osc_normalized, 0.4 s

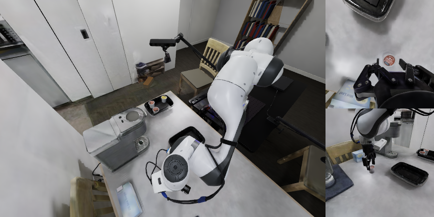R 710 123 49, -8 0 -100, -34 94 3, 74. Camera 822 175 746, -40 -52 -75, -79 61 0

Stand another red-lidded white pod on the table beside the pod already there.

[-0.089, -0.055, 0.347, -0.001, -0.008, 0.069, -0.99]
